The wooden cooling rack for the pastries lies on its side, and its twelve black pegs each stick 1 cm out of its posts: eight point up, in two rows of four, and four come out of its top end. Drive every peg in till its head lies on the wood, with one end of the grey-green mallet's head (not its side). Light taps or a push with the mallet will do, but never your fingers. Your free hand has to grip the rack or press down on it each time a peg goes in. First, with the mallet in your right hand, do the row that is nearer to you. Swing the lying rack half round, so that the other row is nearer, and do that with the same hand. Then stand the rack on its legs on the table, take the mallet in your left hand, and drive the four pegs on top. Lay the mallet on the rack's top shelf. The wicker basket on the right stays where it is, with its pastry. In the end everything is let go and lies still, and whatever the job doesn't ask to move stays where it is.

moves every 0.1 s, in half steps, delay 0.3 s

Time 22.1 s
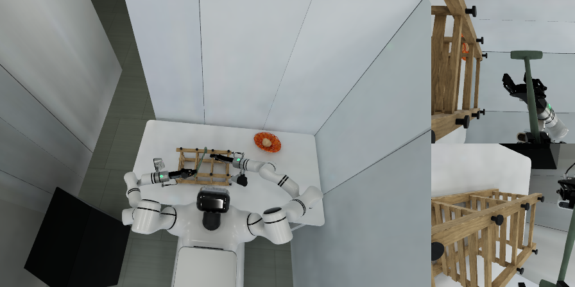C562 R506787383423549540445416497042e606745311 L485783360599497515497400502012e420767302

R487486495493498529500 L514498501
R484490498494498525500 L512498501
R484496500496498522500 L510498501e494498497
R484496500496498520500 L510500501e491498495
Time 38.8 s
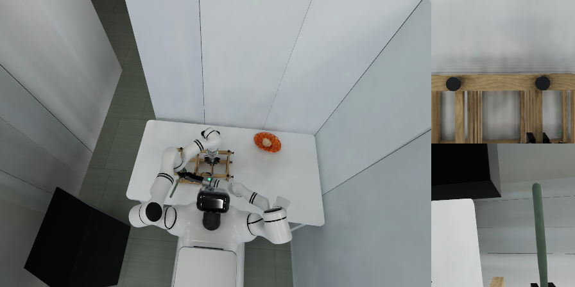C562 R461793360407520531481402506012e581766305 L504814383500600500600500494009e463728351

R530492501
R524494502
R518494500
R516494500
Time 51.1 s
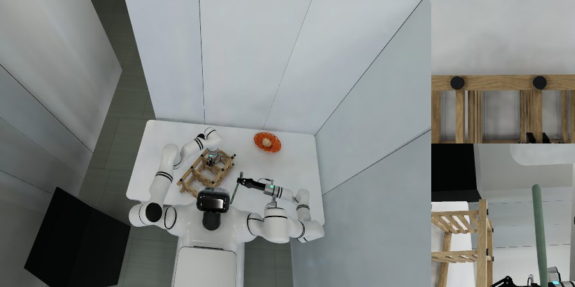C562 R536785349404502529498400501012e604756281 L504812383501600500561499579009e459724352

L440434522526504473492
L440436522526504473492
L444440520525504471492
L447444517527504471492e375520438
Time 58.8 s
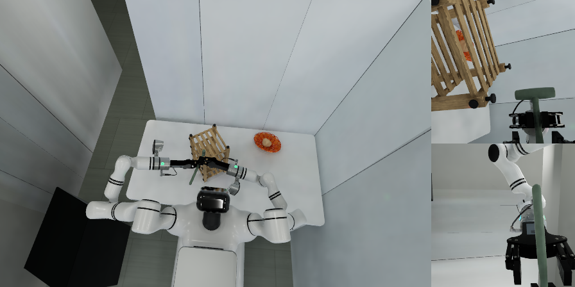C562 R487745362405484525515401494012e592765294 L491747355595530511531406489046e393743302

L500500500500500500487
L500500500500500500489
L500500500500500500489
R500498498500500502529 L500500500500500502489
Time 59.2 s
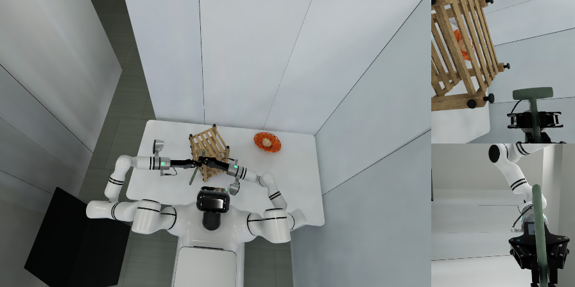C562 R487746362405484525515401495012e591765294 L491747355595530510531406488012e393743302

R500498498500500502529
R510502497500500502524
R522504496500500500506
R540510496
R552516495
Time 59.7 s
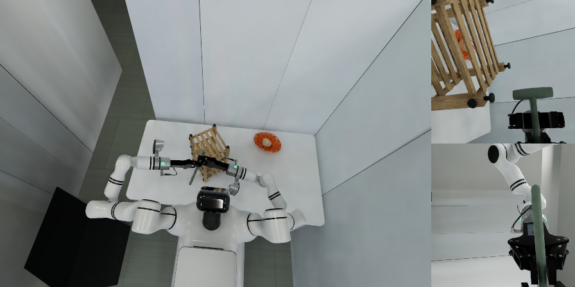C562 R487745362405484525516401495037e591765293 L491747355595531510532406489012e392743302

R552532501498506496500
R547540509498510496500
R544550516497512494500
R540554520497514494500
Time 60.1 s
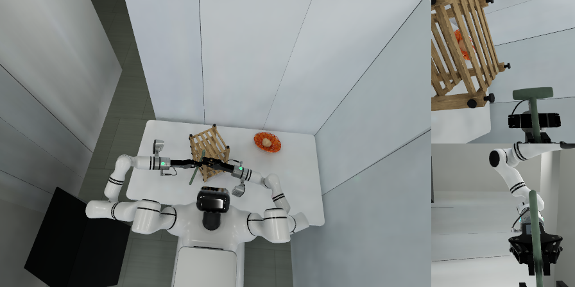C562 R494748360405484525515401495040e593764290 L491747355595531510532406488012e392743302

R538554522497514494500
R536554523495514494500
R536554521495514494500
R536556521497512494500e480510482
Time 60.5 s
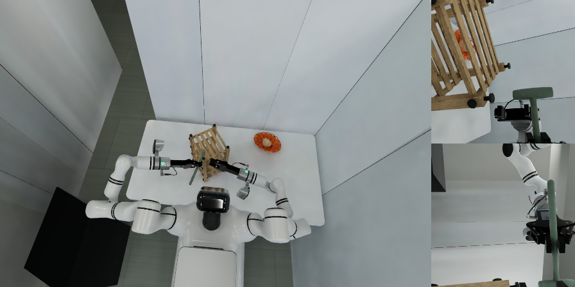C562 R503758363406488533511401495040e594764284 L491747355595531510532406488012e392743303

R536556521497512494500e479510486
R534554521498514496500
R534554519498514496500
R536554521495514494500
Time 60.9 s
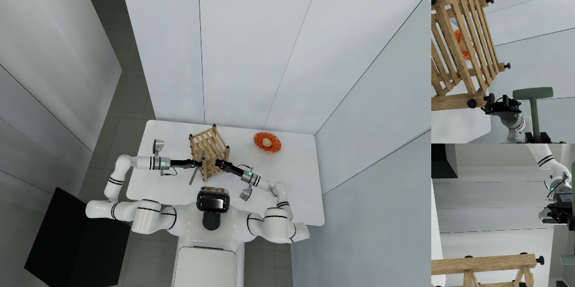C562 R510769368409493542506400497040e591765281 L491747355595531510532406488012e392743303

R530554521497512494500
R526554522498510496500
R504550520498506498500
R488540521
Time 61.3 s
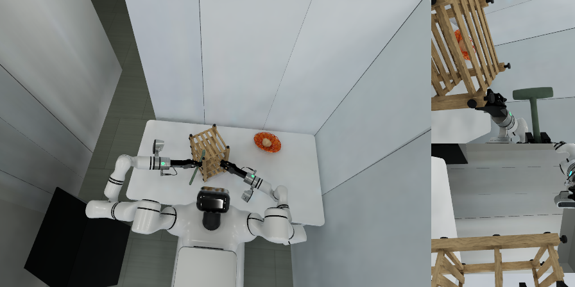C562 R516781372413498550502400499040e589767280 L491747355595531510532406488012e392743303

R487522513
R483510514
R477508516
R479506516
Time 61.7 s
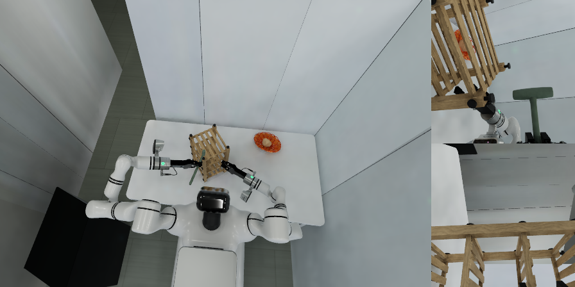C562 R517791376415500553500400500040e585768283 L491747355595531510532406488012e392743303

R483504512e503498510
R485502510e507496507
R489500509
R493500509
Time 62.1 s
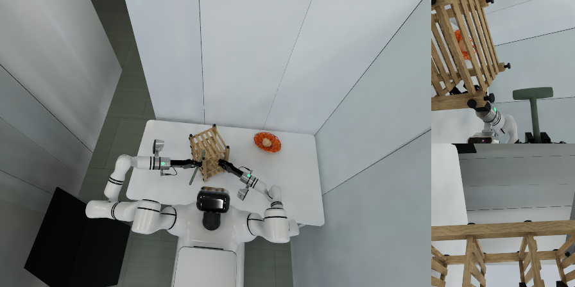C562 R513792378415500553500400500040e583769286 L491747355595531510532406488012e392743303

R493502507
R494502505
R494500505
R492500505e508496503
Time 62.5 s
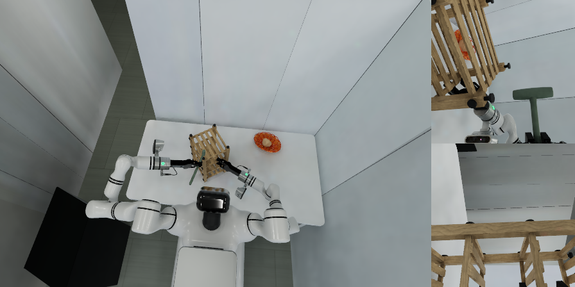C562 R511792380415500553500400500040e583769288 L491747355595531510532406488012e392743303

R490500505e511496505
R498500504
R504502504
hold
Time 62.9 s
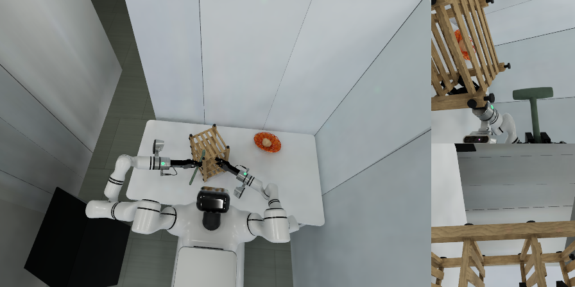C562 R509792381415500553501400500040e583769289 L491747355595531510532406488012e392743303

hold
hold
hold
R502500500500502500461
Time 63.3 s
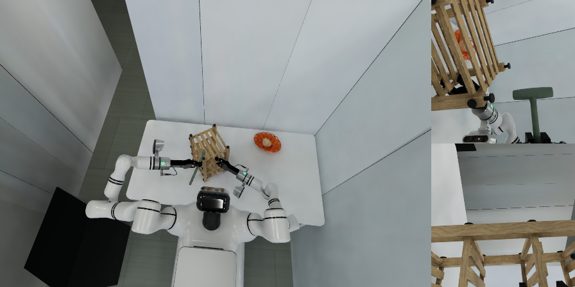C562 R508792381415500553500400500040e584769290 L491747355595531510532406488012e392743303

R500498500500502500461
R500500500500502500473
R500500500500500500489
R500500500500500500489
R500500500500500500489
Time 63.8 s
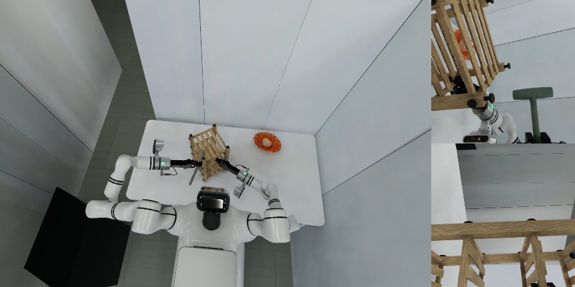C562 R509792381416500554500400500012e584769289 L491747355595531510532406488012e392743302

L500512498500500502490
L500524498503500506490
L498530498503500508490
L498530500503500508490
L498530500503500506490
L498530498
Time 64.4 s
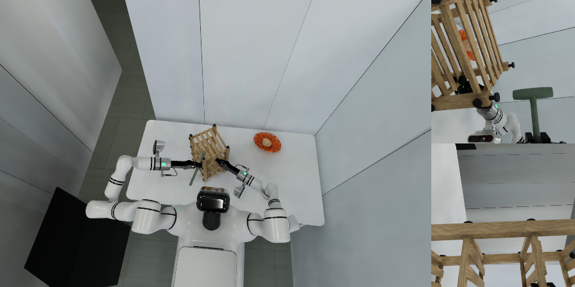C562 R509792381416500554500400500012e584769289 L491750355594533510535407487012e392743302

L496530498
L496530500
L496526500
L496514500
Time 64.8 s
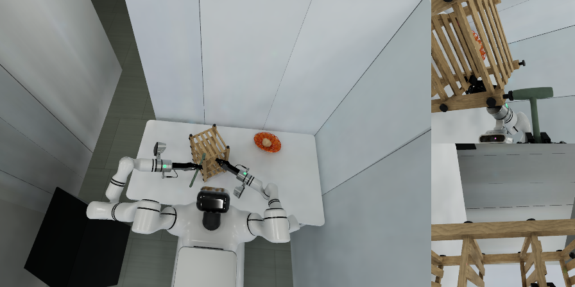C562 R509792381416500554500400500012e584769289 L491755355593536511537408485012e393744301

L496510500
L483474528
L471440555
L463426578e498460583
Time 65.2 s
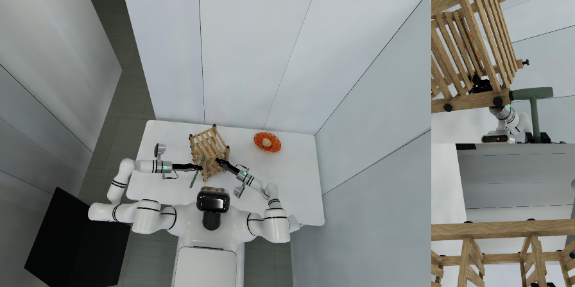C562 R509792381416500554500400500012e584769289 L491758355593535511537408485012e394745301

L460434580e508460586
L474466559
L487494529
L490512519
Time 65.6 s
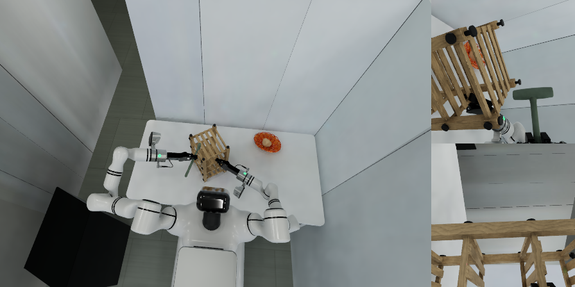C562 R509792381416500554500400500012e584769289 L484748367592536512538408487012e393740310

L488510523
L488510523
L488510523
L490510521
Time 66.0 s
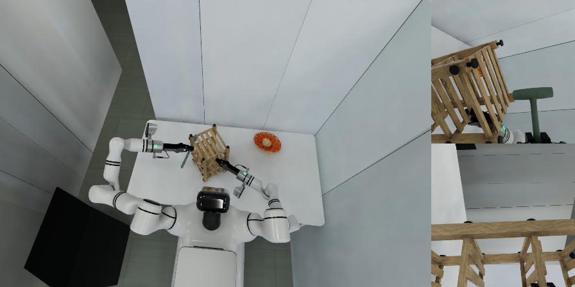C562 R509792381416500554500400500012e584769289 L480746375593536511538408486012e394737318

L490510521
L493508513
L493510513
L492516517
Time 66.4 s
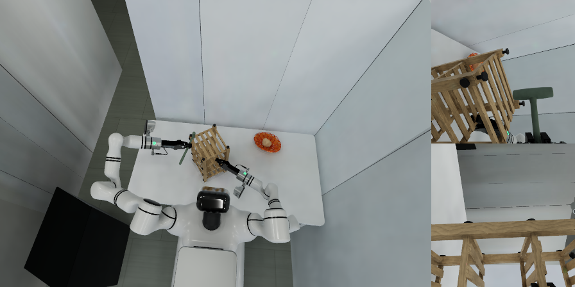C562 R509792381416500554500400500012e584769289 L478748380593536511538408486012e396736321

L492518519
L492518519
L490516519
L492518519
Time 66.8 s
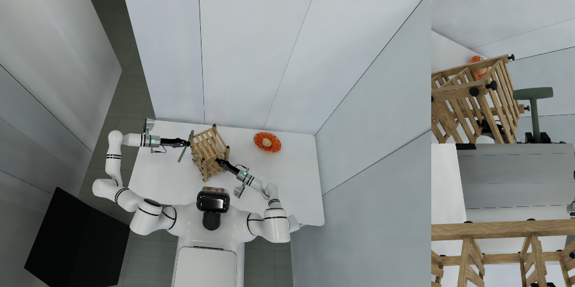C562 R509792381416500554500400500012e584769289 L476750384592536511538408486012e397736324

L495514513
L496518504
L498524500
L498532498
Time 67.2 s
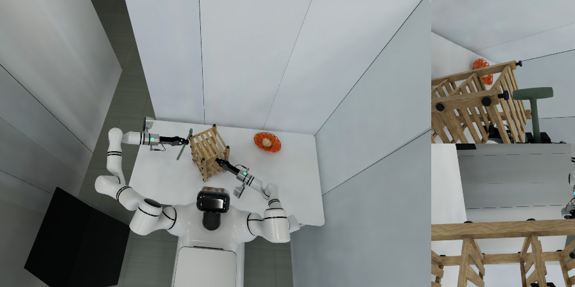C562 R509792381416500554500400500012e584769289 L474753388592536511538408486012e399735327

L498528496
L496520496
L496512496
L525476512
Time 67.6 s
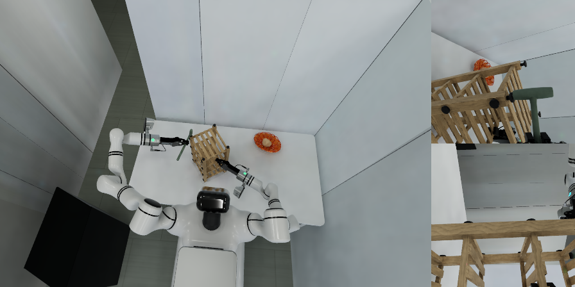C562 R509792381416500554500400500012e584769289 L474757389593536511537408485012e400736328

L557442527
L582424538e540478554
L589432544e550478561
L567468530
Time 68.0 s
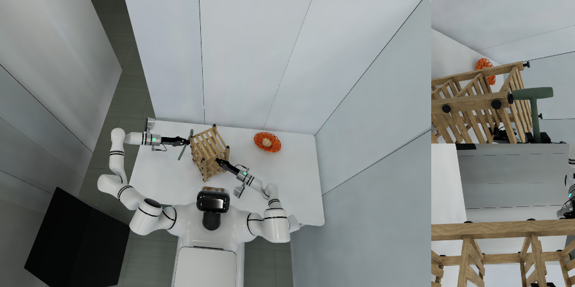C562 R509792381416500554500400500012e584769289 L477755390592536511538408488012e402736329

L540496516
L523516512
L525512512
L525512512
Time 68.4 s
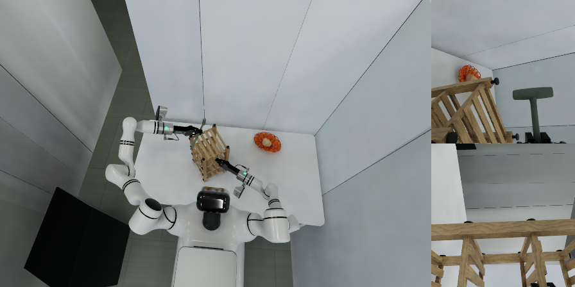C562 R509792381416500554500400500012e584769289 L491744397593536511537408486012e409732339

L525512512
L525512512
L519510508
L517512506
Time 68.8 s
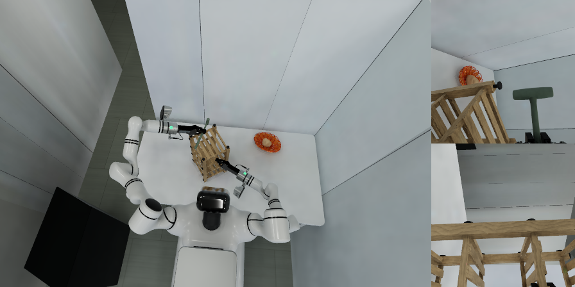C562 R509792381416500554500400500012e584769289 L496747400593536511538408486012e412733341

L519518508
L521520510
L521520510
L521520510
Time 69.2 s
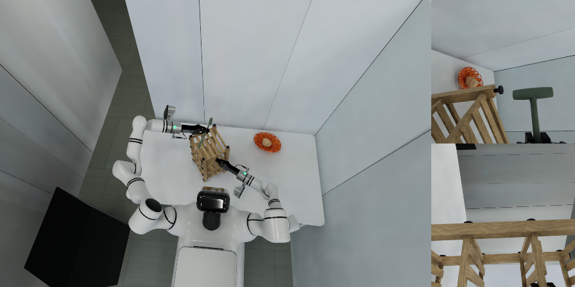C562 R509792381416500554500400500012e584769289 L499749402593536511538408486012e415733342

L521520508
L512524503
L504528500
L496532498
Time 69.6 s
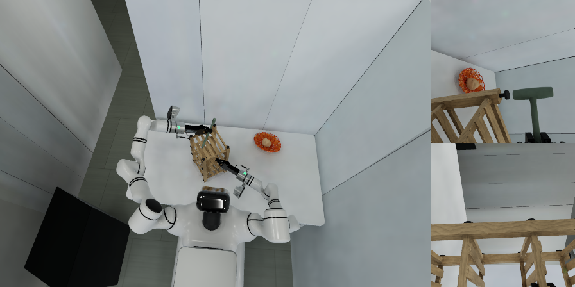C562 R509792381416500554500400500012e584769289 L503753404593536511538408486012e418734344

L494530501
L496522500
L496512498
L513476471
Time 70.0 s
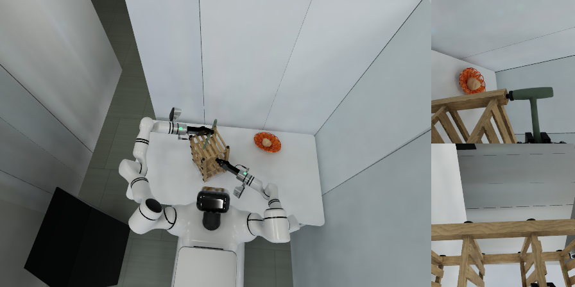C562 R509792381416500554500400500012e584769289 L505757404593535511537408485012e420736344

L531442445
L539432424
L536442420e482518476
L524478441e494522482
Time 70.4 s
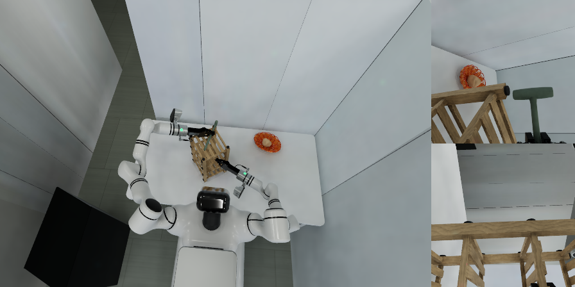C562 R509792381416500554500400500012e584769289 L507754400593536511537408487012e418738342

L515504468
L508518479
L512512477
L512514477
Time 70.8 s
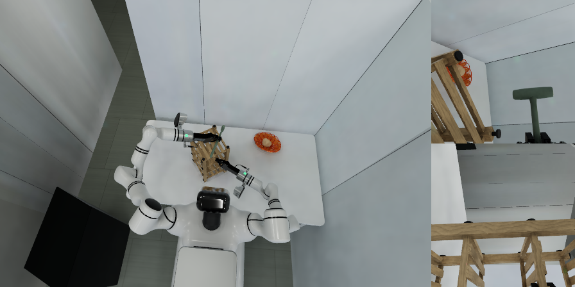C562 R509792381416500554500400500012e584769289 L514744387593536511537408485012e414741338

L512512475
L510512475
L512512477
L507510485
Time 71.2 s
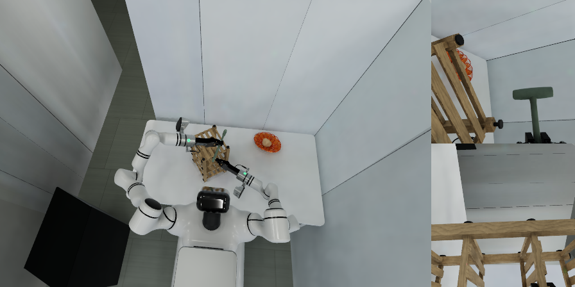C562 R509792381416500554500400500012e584769289 L517746382593536511538408486012e414744335

L507512485
L508518483
L510520479
L510520479
